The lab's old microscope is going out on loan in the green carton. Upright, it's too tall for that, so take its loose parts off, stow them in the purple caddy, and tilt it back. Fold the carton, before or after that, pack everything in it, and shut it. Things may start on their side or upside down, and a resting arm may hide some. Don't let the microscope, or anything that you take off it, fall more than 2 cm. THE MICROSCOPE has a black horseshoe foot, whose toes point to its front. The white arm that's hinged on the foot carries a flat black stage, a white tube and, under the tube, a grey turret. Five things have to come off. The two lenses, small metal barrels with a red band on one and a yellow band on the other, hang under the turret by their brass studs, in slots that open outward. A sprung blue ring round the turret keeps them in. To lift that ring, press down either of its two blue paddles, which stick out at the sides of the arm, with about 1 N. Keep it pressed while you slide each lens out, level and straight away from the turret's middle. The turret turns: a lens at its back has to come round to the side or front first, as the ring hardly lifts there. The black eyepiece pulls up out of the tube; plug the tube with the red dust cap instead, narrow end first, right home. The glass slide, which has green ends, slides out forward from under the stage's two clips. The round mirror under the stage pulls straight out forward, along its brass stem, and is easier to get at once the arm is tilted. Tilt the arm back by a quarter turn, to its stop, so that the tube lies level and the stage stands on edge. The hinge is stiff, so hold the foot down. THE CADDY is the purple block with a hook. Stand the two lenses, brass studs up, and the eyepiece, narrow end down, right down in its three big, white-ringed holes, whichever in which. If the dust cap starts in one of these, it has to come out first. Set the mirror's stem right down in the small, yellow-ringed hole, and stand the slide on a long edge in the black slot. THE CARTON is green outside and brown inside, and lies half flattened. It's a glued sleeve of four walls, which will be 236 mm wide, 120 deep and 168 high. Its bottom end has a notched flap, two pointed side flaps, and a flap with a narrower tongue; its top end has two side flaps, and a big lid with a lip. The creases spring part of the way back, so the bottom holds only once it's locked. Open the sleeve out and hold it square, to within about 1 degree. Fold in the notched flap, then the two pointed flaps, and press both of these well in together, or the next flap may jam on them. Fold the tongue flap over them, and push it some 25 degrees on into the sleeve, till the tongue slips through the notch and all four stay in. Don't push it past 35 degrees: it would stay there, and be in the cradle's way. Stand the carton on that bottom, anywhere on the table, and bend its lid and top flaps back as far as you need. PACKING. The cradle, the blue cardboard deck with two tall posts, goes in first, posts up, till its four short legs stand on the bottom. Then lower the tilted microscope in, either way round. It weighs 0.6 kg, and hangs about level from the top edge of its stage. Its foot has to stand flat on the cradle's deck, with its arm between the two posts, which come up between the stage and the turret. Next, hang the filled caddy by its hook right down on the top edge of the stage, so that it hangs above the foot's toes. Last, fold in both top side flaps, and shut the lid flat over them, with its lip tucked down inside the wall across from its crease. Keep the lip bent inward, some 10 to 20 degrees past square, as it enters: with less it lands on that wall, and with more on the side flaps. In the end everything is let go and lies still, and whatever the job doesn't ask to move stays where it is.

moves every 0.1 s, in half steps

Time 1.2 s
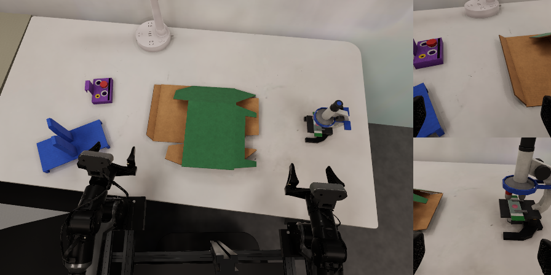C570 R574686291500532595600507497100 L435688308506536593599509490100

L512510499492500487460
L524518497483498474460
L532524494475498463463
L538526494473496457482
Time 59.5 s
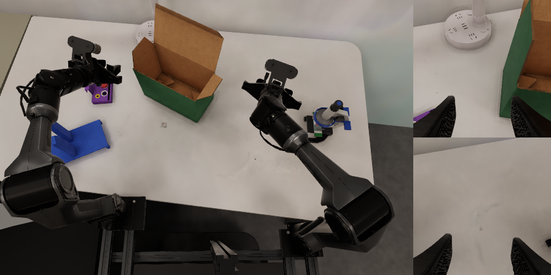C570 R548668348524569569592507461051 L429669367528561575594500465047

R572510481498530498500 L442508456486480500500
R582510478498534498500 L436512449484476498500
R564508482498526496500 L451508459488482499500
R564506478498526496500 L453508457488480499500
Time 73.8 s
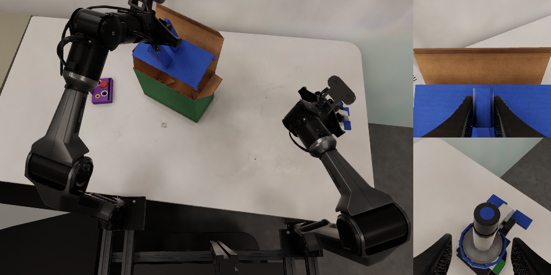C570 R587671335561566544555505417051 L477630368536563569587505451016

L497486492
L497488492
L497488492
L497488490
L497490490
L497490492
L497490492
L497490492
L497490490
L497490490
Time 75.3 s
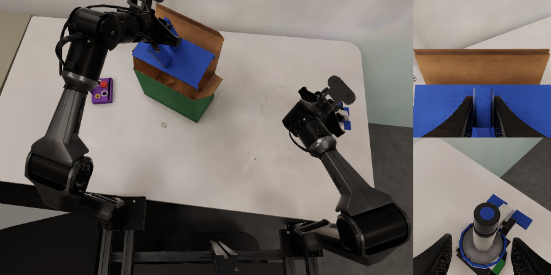C570 R587671335561566544555505417051 L477629368536563569587504451016

L497494494
L497492494
L497506490498500498490
L499520488496502498490
L502532496492502503490
L502534504491502505490
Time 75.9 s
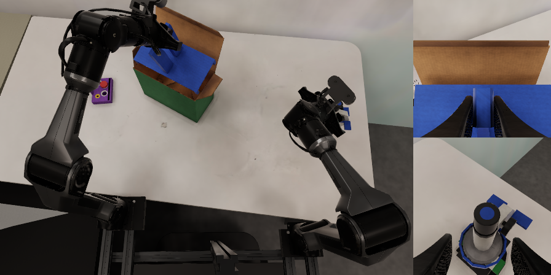C570 R587671335561566544555505417051 L477633367536565567587503450016

L497528508493500505490
L495530509495500505490
L491526505
L487524506
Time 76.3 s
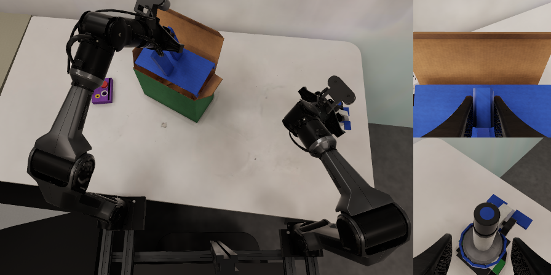C570 R587671335561566544555505417051 L477638368535568564587502450016

L491524507498500504490
L493520507496500502490
L497520508494500503490
L499526510493500505490
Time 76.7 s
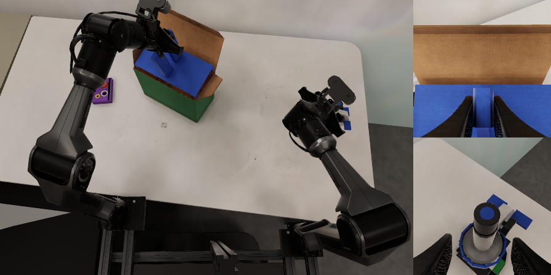C570 R587671335561566544555505417051 L477642369534570563586503450016

L501532510491500507490
L501532508491500507490
L501540510489500509490
L503550512487500510490
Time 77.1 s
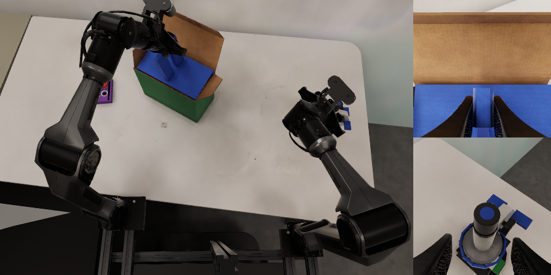C570 R587671335561566544555505417051 L478648372533574558586502449016

L503560512487498510490
L501562512487498510490
L501564510487498510490
L501566512487500512490
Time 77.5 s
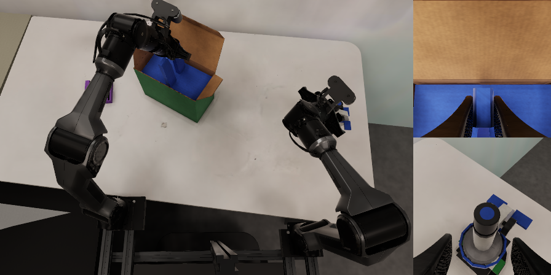C570 R587671335561566544555505417051 L480658374529580553586502449016

L501568510489500509490
L501568510491500509490
L497568506495498507490
L496566504
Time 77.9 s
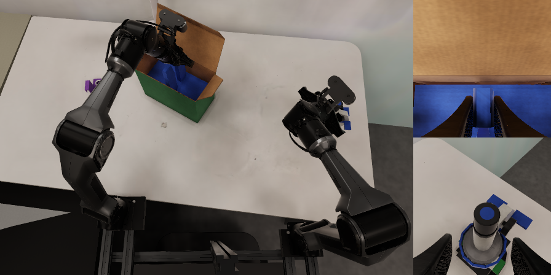C570 R587671335561566544555505417051 L481668375527583548586502449016

L494544503
L496538502
L494536503
L494534503
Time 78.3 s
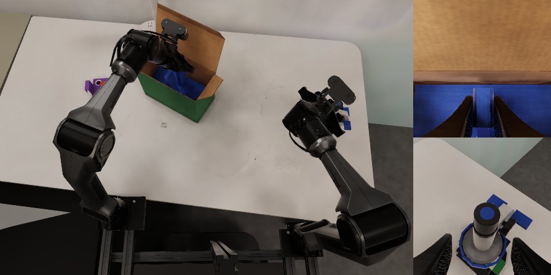C570 R587671335561566544555505417051 L481676375526584548586502449016

L494530501
L494526501
L496522500
L496520500
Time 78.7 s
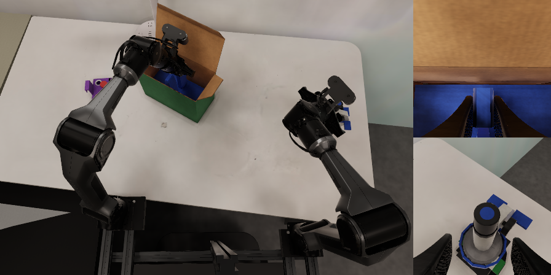C570 R587671335561566544555505417051 L480681375526584548586502450016

L496516500
L496516500
L496516498
L496516498
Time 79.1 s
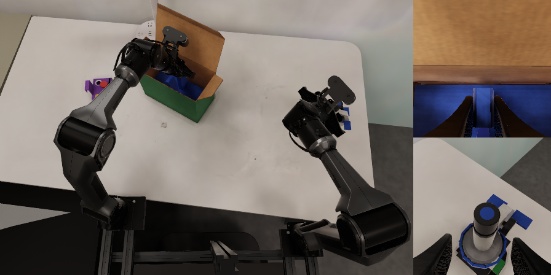C570 R587671335561566544555505417051 L480683375526584548586502450016

L496512498
L496506498
L494502499
L494502499
L494502499
L494502499
L494502499
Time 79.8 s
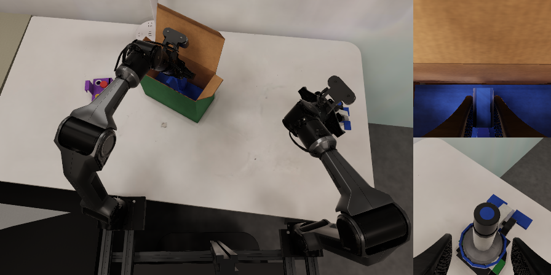C570 R587671335561566544555505417051 L480685375526584548586502450016

L496500498
hold
hold
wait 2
L498498498500500500520
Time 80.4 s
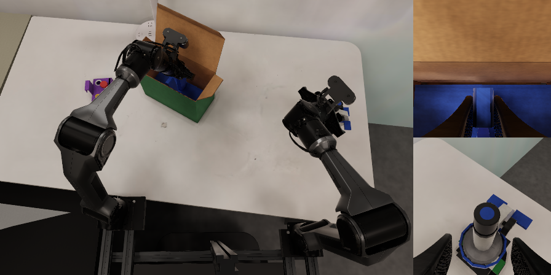C570 R587671335561566544555505417051 L480685375525584548586503450017

L500498500500500500520
L500498500500500500516
hold
hold
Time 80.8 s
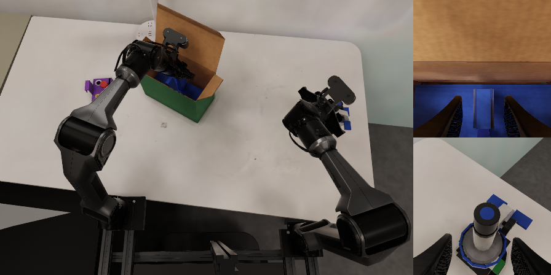C570 R587671335561566544555505417051 L480685375525584548586503450035

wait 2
L497462494
L493424489
L482398484500496498495
L470386483500492498495
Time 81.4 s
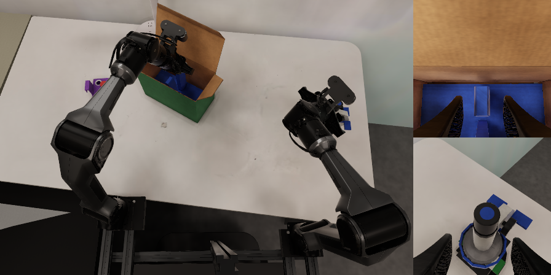C570 R587671335561566544555505417051 L479674374526583549586503450032

L446414486500480496500
L424444489497468494500
L429468492495470495500
L423480493495466495500
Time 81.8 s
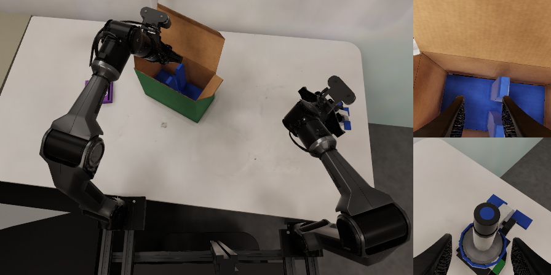C570 R587671335561566544555505417051 L470663374521582553593500463031

L418484488495464495500
L432488488497470494500
L428488484497468494500
L421488481497466494500
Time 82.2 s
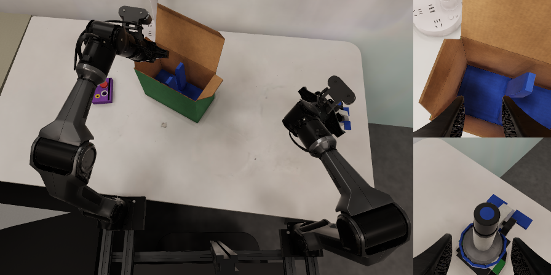C570 R587671335561566544555505417051 L459660373514582556598497479031

L434490484497470494500
L427494482497468494500
L421498479497466494500
L431500480497470494500
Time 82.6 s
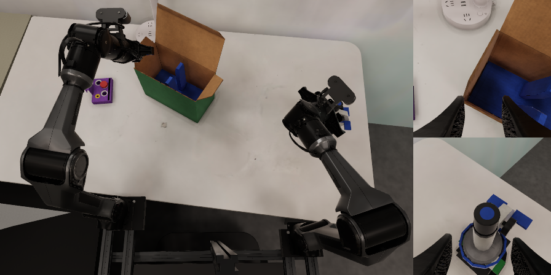C570 R587671335561566544555505417051 L448658370507581558600494497031

L427514493500476496500
L424528505500482498500
L421538511500484500500
L428546521500492502500
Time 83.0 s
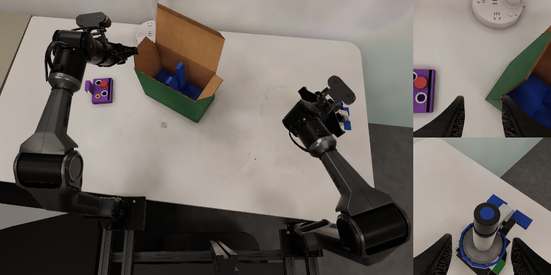C570 R587671335561566544555505417051 L435661371500581558599493509031

L437554528
L441564531498502502500
L441570529498504502500
L441570525
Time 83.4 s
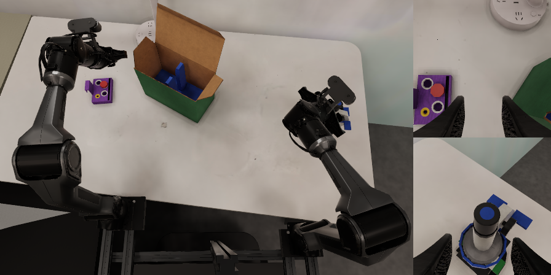C570 R587671335561566544555505417051 L426669374498581558600496509031

L440568523500504502500
L438568519500502502500
L437568513500500504500
L435566512
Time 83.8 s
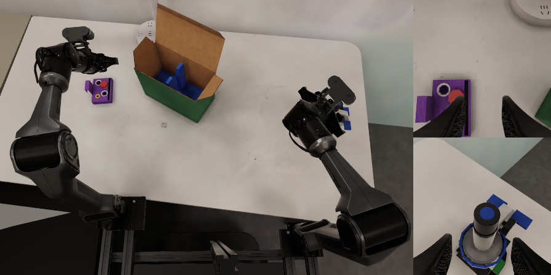C570 R587671335561566544555505417051 L415680377497581559600498507031

L457546507
L456546503498500502500
L448552500498498502500
L442558501500498502500
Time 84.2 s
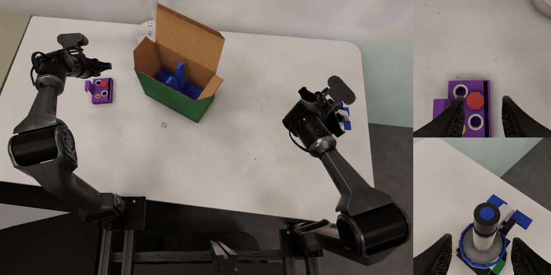C570 R587671335561566544555505417051 L406687378495581559600500508031

L454548499
L461542497500498502500
L467536496
L469534496498498502500
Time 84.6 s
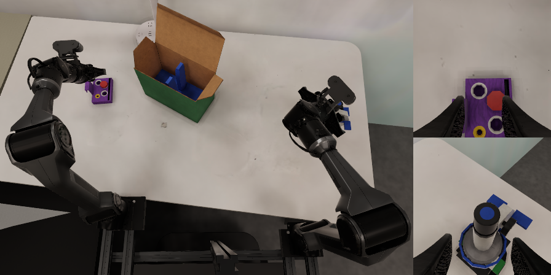C570 R587671335561566544555505417051 L400693377493581559600502508031

L471532495
L475528495
L479526494
L483524496500498498500
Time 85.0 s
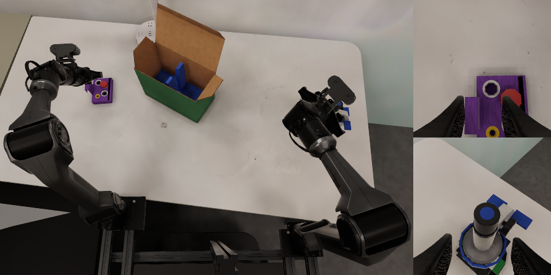C570 R587671335561566544555505417051 L396696377492581558600504508031

L485522496
L485522496500496500500
L485522496
L490518497
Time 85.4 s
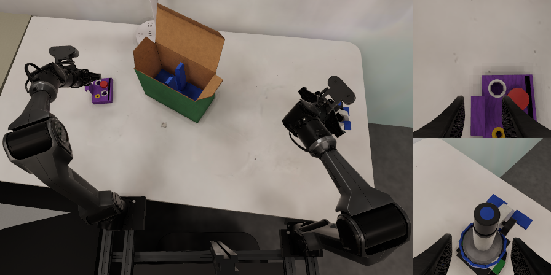C570 R587671335561566544555505417051 L394698376491580559600504509031

L492516497
L496514496
L496512496
L496512496
L496512496
L498512496
L498512496
L498510498
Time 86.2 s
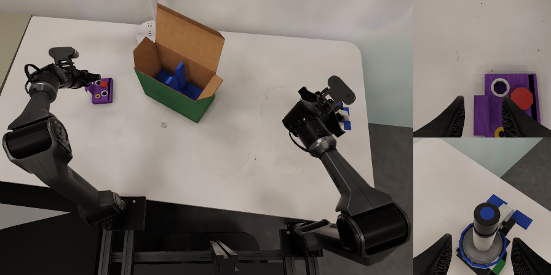C570 R587671335561566544555505417051 L394699376491580559599504509031

L498508498
L498508498
L500506498
L500506498
L500506498
L500506500
L500506500
L500506500
L500504500
L500504500
L500504498
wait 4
L498516502
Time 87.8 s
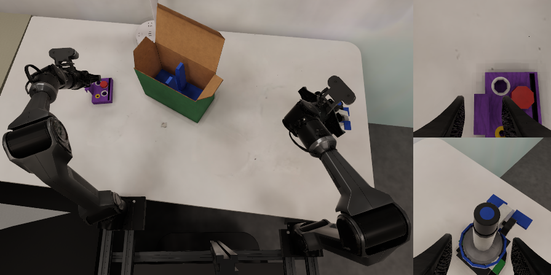C570 R587671335561566544555505417051 L394700376491581558599504510031

L496528504
L496530502
L498528502
L498522502
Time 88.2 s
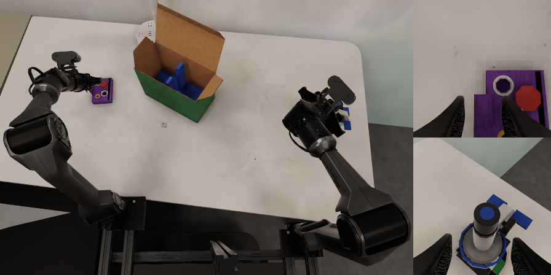C570 R587671335561566544555505417051 L393704376491581558599504510031

L498520502
L498518502
L498514502
L500514502
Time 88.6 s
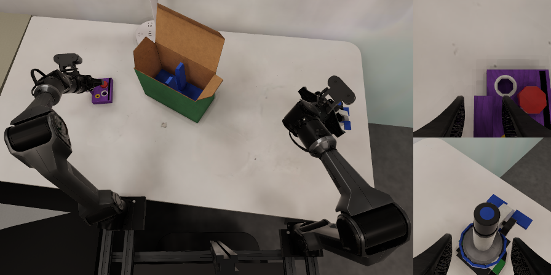C570 R587671335561566544555505417051 L393707377491581558599504510031

L500514502
L500512500
L500506500
hold
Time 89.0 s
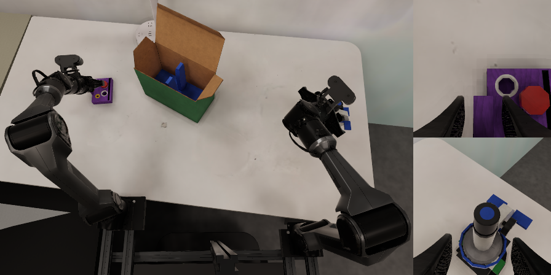C570 R587671335561566544555505417051 L393709377491581558599504510031

hold
L500500500500500500469
L500500500500500500469
L500500500500500500484
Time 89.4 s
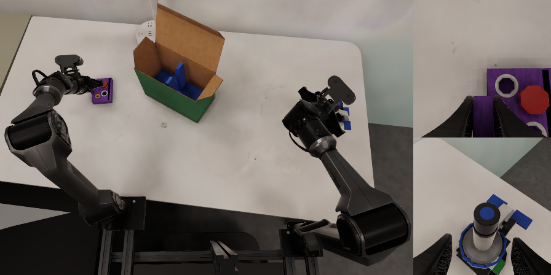C570 R587671335561566544555505417051 L393709377492581558599504510015

L500500500500500500485
L500500500500500500485
L500500500500500500485
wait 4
L502470500
L502440500
L524434481500504500490
L543432469502510502490
L552446464502512502490
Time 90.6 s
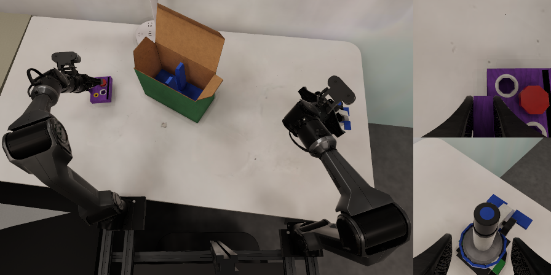C570 R587671335561566544555505417051 L396701373493581558600503508015

L565468456500514502490
L573480449500514500490
L576482447500514500490
L556480465502512500490
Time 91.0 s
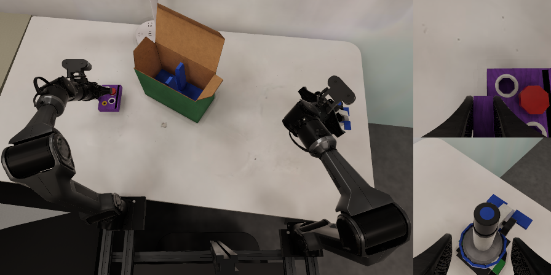C570 R587671335561566544555505417051 L407699364497582557600503500015

L555478469504512502490
L560478465504512502490
L571478455504514500490
L555480467504510500490
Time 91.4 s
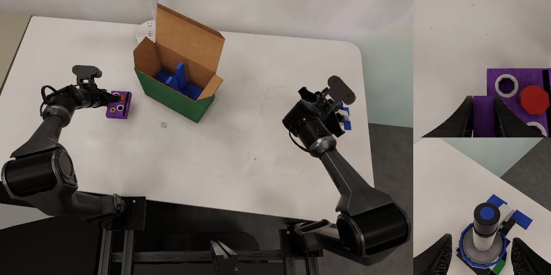C570 R587671335561566544555505417051 L416698357501582557600503493015

L555482469504512502490
L562482466504514500490
L574482459504516500490
L555484469504512502490
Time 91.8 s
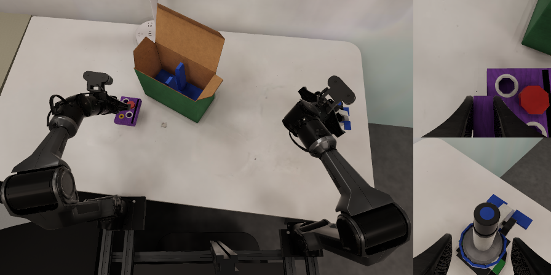C570 R587671335561566544555505417051 L426696350506582557599503486015

L559486471504514500490
L565486468502518502490
L576486465502522502490
L559488473502516500490
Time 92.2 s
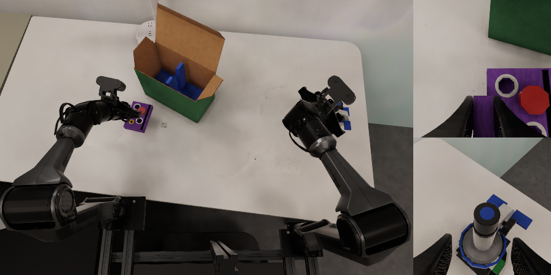C570 R587671335561566544555505417051 L436695345511581557597503476015

L561492471500518500490
L569492470500522500490
L580492464500528500490
L561494473500522502490
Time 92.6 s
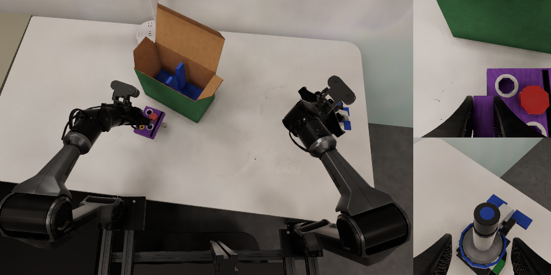C570 R587671335561566544555505417051 L447695340519581555593503464015

L561494473500522502490
L571494471500524500490
L581494466500528500490
L561494473500522500490
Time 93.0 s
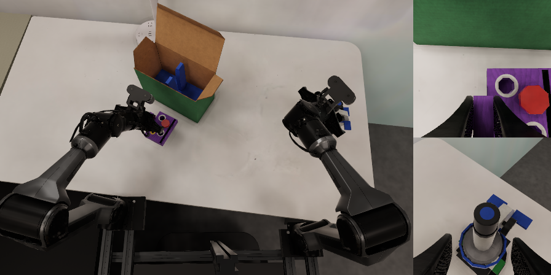C570 R587671335561566544555505417051 L458695336526581552588503452015

L563494472500522500490
L569494470502524500490
L581492466502526500490
L561492475502520500490
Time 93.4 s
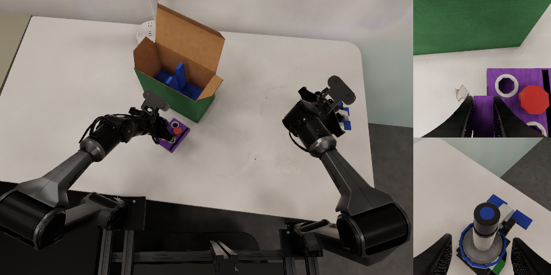C570 R587671335561566544555505417051 L469695330533582547580502441015

L562492477502520500490
L570490476502524500490
L582490474504526500490
L565488484504520500490
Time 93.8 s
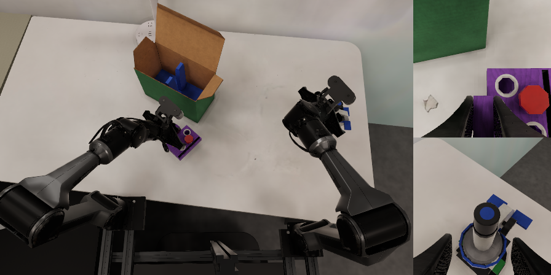C570 R587671335561566544555505417051 L479696324538582542572502431015

L567488484504520500490
L574486481504522500490
L588486476504526498490
L568486482504520498490
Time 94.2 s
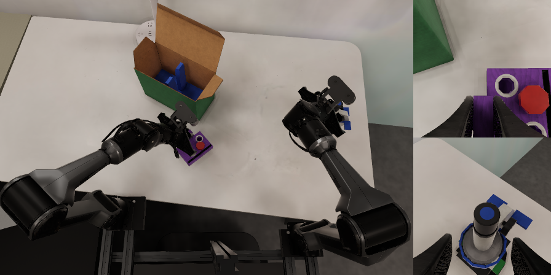C570 R587671335561566544555505417051 L489696320543583537563502422015

L569486484506520497490
L579486485506522497490
L590484481506526497490
L571484490505520495490
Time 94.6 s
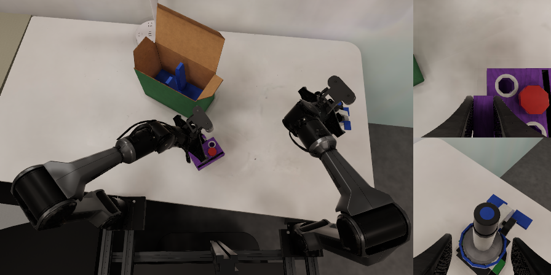C570 R587671335561566544555505417051 L500696316547583531553503415015

L572486499505518495490
L582488508504520498490
L598486511504522496490
L571486508504516496490
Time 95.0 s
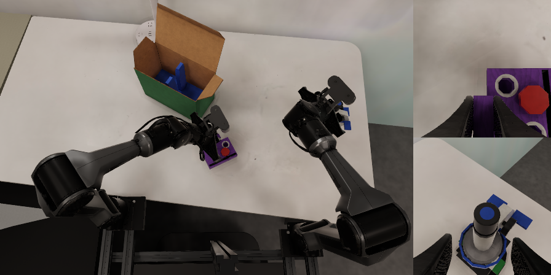C570 R587671335561566544555505417051 L511697317550582527543504410015

L564490517502512496490
L568492530502510498490
L575492541502512498490
L574492548502510498490
